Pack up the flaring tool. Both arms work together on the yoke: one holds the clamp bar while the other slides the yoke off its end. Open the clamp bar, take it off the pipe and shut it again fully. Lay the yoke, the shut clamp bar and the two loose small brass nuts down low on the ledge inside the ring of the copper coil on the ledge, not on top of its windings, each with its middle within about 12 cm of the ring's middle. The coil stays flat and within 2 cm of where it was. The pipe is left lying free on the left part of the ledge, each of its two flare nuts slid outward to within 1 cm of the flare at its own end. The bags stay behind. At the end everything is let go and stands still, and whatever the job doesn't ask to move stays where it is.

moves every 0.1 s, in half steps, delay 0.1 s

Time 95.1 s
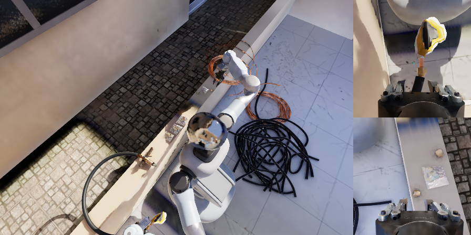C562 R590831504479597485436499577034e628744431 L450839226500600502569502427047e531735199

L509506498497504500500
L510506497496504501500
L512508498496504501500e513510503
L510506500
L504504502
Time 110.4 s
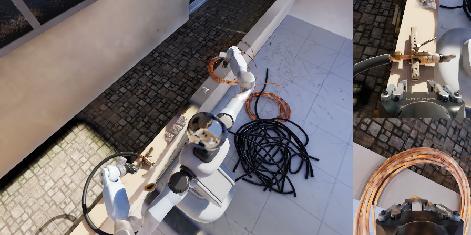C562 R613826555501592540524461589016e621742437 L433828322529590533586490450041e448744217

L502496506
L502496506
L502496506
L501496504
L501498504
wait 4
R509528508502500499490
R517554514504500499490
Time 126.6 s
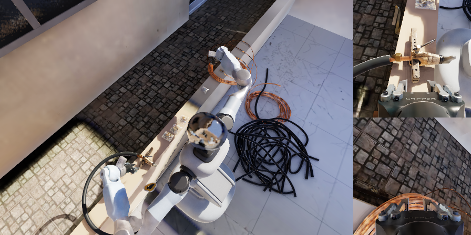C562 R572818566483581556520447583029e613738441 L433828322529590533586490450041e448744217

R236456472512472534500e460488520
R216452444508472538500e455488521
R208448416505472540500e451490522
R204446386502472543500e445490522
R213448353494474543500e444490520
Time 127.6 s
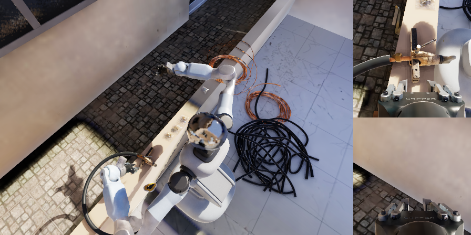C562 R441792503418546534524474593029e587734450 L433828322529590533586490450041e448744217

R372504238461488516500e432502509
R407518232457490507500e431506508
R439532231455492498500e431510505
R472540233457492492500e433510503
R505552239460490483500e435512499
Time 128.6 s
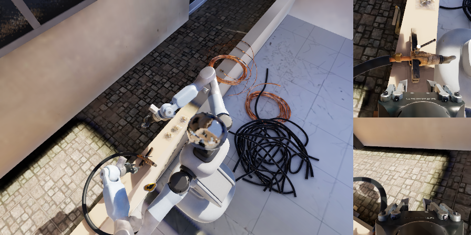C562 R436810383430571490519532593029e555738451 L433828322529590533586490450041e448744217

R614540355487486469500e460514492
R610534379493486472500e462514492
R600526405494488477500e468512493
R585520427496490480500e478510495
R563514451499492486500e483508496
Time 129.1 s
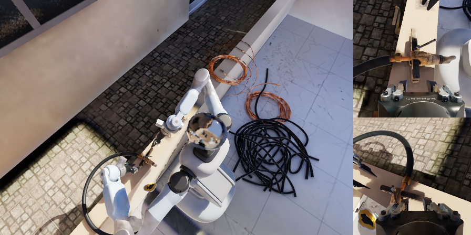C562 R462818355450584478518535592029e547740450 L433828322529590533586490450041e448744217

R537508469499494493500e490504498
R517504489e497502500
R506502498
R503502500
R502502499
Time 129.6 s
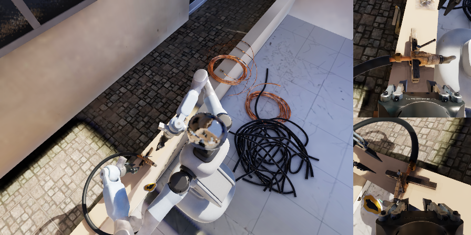C562 R466818352453585477517535592029e544741449 L433828322529590533586490450041e448744217

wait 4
R489510480493512495524 L508526509508498506500
R477520462488522489524 L517552520511496514500
R476520465490518490517 L529552510508498509500
R472520469490520490505e450544477 L528552516
R470524460488526489500e442554470 L519560520501500502500
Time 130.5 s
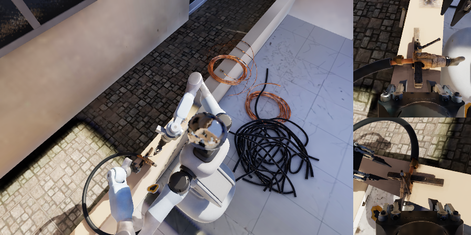C562 R463822345455586477530539587052e535746445 L435836326522589539587500451041e450745216

R474520462490520490500 L520552518
R473534473495510494500 L514526504
R465550480497508497500 L504506499
R468560477497506497500 Le500488500
R480542488 Le500488500
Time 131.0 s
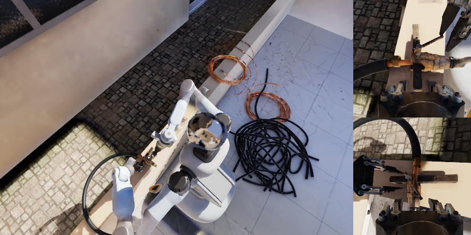C562 R455832336458588477544542579052e524756438 L438844329522589540587500451041e447745219

R484536493
R481534492
R485536491
R486528496e485496491
R489522496e485490491
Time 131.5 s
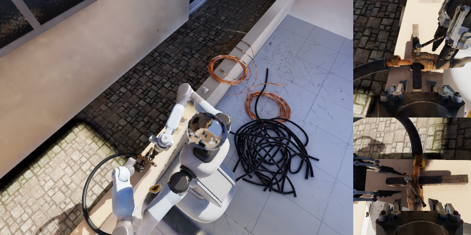C562 R452839334458588477544542579052e520760435 L438844329522589540587501451041e447744219

R490516500
R492514499
R492512499
R493512498
R494512499
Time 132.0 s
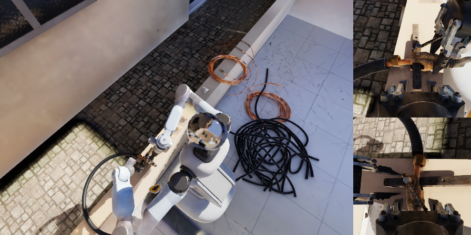C562 R449843334458588477544542579052e518760433 L438844329522589540587501451041e447744219

R496514498
R497510500e492490496
R499504498e493488498
R497500503
R497500503
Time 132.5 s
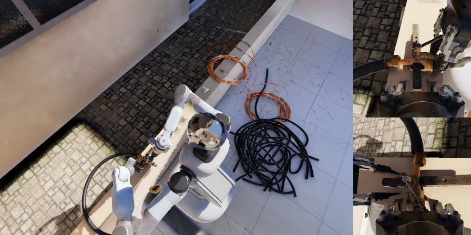C562 R449844333458588477544542579052e517759432 L438844329522589540587501451041e447744219

R497500503
R497500503
hold
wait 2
R500500500500502500460 L500500500501500502460
R500500500500502500460 L500500500501500502460
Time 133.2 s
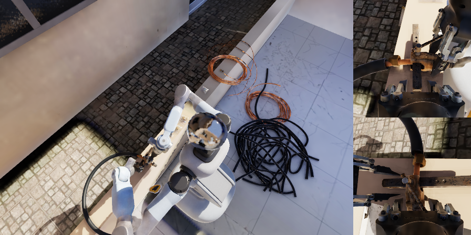C562 R449844333458588477545542579042e517759432 L438844329521589540587501451030e447744219

R500502500499500498460 L500502497500500500470
R503502500499500498463 L499502498500498500484
R501502502500500500463 L499500498500498500484
R501502502500500500463 L499500498500500500484
R512490495503504497490 L509492495503502497490
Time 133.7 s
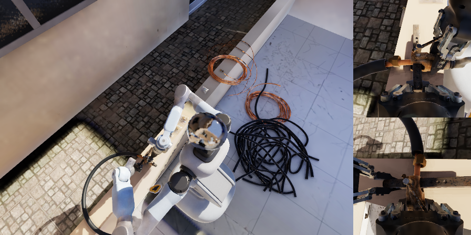C562 R448844333458588477544542579037e516759432 L438844329521589540587501451017e447744218

R522476489506510495490 L518484490507504496490
R525468487509508495490 L524480491509506495490
R518462488509506498490 L519478495510506497490
R511470501 L508484501509504498490
R506480513501500502490e516506513 L501490504
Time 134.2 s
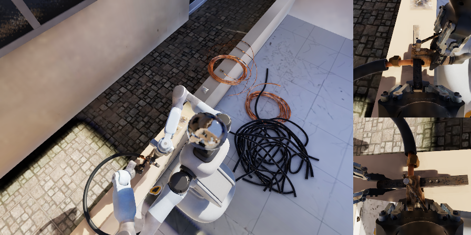C562 R456841333462591486553534578037e513757430 L443841326527586544585501448017e452744215

R511486532501500502490e532508526 L497496505504498499490
R516486539501500502490 L495496504
R522488542 L497498503503500497490
R522488542503498503490 L497498503
R523490543 L497498503504500499490
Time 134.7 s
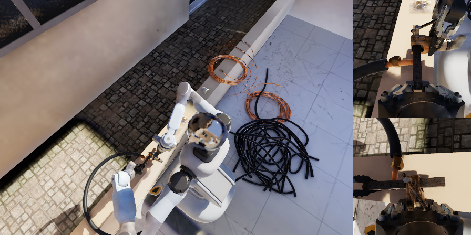C562 R461840343463592488553532578037e522756436 L443840327527584546585501448017e452744214

R523490541
R523490543501498502490
R522490542
R522490542
R522490542
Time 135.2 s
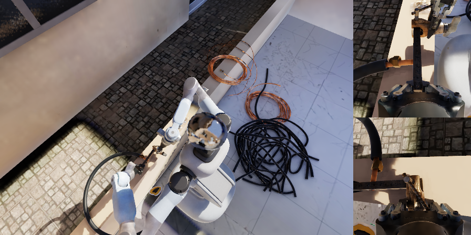C562 R468840355463592489553531579037e535752444 L443840327528584547585501448017e452744214

R520470543503498503490 L501510502503500497490
R518450544503496503490 L501522502
R513444541502494506490 L502526499
R506444545505490509490 L503524500
R503446544506486508490 L504522502502500499490
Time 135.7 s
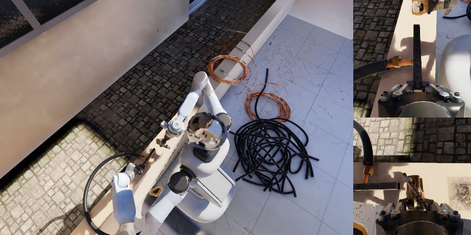C562 R475832367463592490550529582037e550746450 L442845327528583549586501448017e451744215

R499448543508486509490 L504522502
R493462526505492506490e542500507 L504514499
R495468519505492506490e535508505 L504510499
R498470520502492506490 L504508499
R498472523502494506490 L503508500
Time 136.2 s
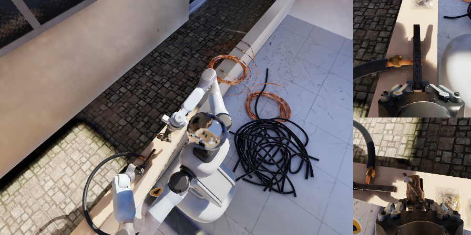C562 R476825375462592491541526587037e561743452 L442848327528582549586501449017e450744216

R494472518502494506490 L503506500
R493476514504494505490 L503506500
R493478511504496505490 L504504502
R495480509502496506490e516506500 L504504499
R495482509502496506490e518508500 L504504499
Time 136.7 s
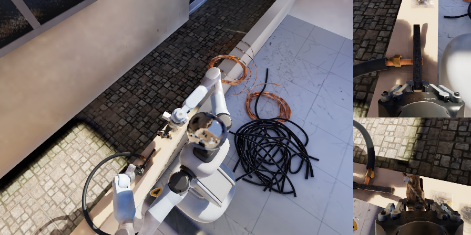C562 R476821379460591491537525589037e567741453 L442848327528582549586501449017e450744216

R495486509 L504504499
R496484508 L504504499
R495484507503498503490 L504504499
R491486502 L503504500
R492490499 L503502500
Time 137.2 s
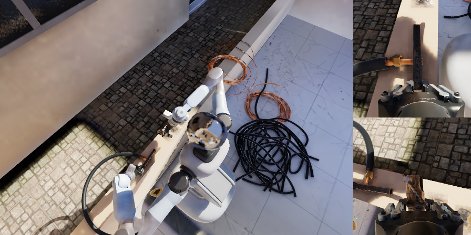C562 R477820380460591491536524590037e570742453 L442849327528582549586501449017e450744216

R492490499
R493490501
R493490501
R494494499
R497496500
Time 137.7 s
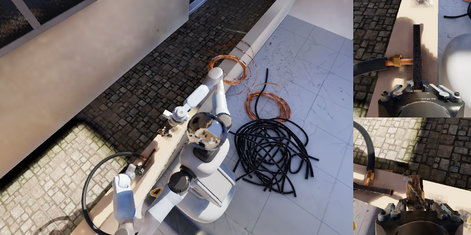C562 R476819380459591492536524590037e570741453 L442849327528582549586501449017e450744216

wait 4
R494500508e503500500
R475504533501506504490e508496501
R449506573505514509490e516490500
R433512617509520511490e520486499
R422514660513524515490e527482498
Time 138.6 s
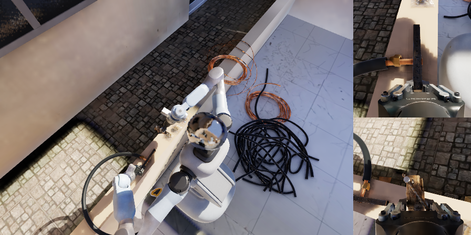C562 R467819392453588497539524589037e573739453 L442849327528582549586501449017e450744216

R423516706517528517490e534478498
R438514748522530518490e537476495
R459512787530532517490e540476495
R495508818536530512490e543478493
R510504704522518505490e527486496
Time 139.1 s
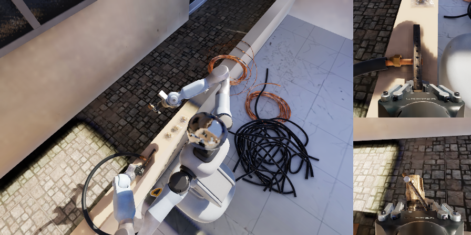C562 R453822453442577526554513583037e582734452 L442849327528582549586501449017e450744216

R539498714525518502490e531486493
R570494764535514502490e539484491
R573494727528518500490e535490492
R606492723528516493490e535490492
R643490740535506486490e538488489
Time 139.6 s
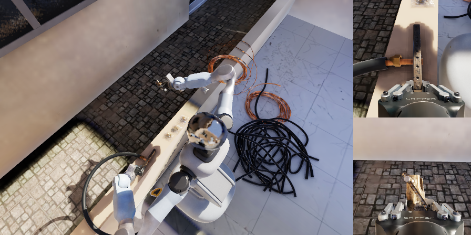C562 R466822499445569547562496579037e590732450 L442849327528582549586501449017e450744216

R633488709528516490490e534494490
R667494694523516484490e535496489
R700488690527504473490e537494488
R681486667523514478490e532498489
R706494644518516475490e532500489
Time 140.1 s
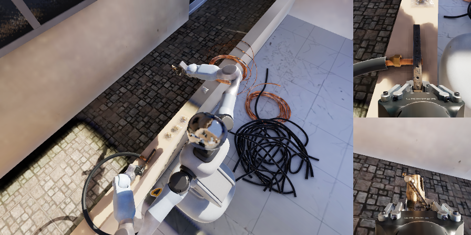C562 R512821553462563568564465568037e599730447 L442849327528582549586501449017e450744216

R730492629515506464490e531498487
R703486615512514474490e528502490
R719496589508514472490e528504490
R731490569504506463490e527502488
R700486563506514472490e524504491
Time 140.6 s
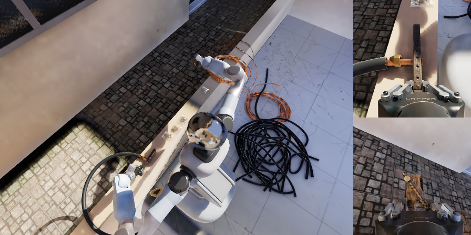C562 R560821573481567572552444565037e606730444 L442849327528582549586501449017e450744216

R701492542502516475490e521506491
R697486525499508470490e519502492
R749482523498516463490e525506490
R713486506496516470490e521508491
R640480504499510480490e513504494
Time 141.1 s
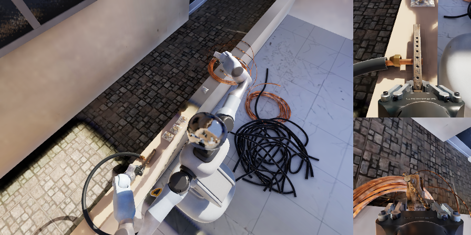C562 R607821577505571570544435562037e611732442 L442849327528582549586501449017e450744216

R583482504501506489490e507502496
R538488502501504494490e502500499
R512490505
R505490506
R504490507
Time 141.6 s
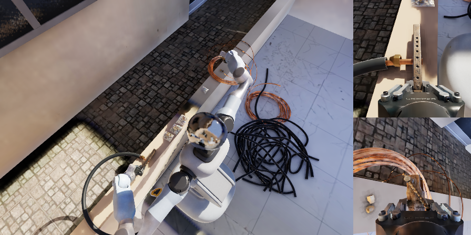C562 R621820577512571569541433562037e613733441 L442849327528582549586501449017e450744216

R504490507
R505490506
R505492506
R504496505
hold
hold
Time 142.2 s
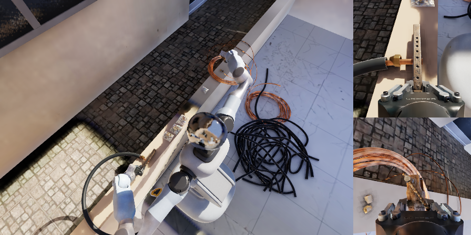C562 R622819578513571569541433561037e611733442 L442849327528582549586501449017e450744216

hold
R503528503 L503502500500502500523
R507558505 L503502500500502500523
R513556497 L502502499500500500520
R522554498 L490476482500504503507
R515556503 L481452471499510506500
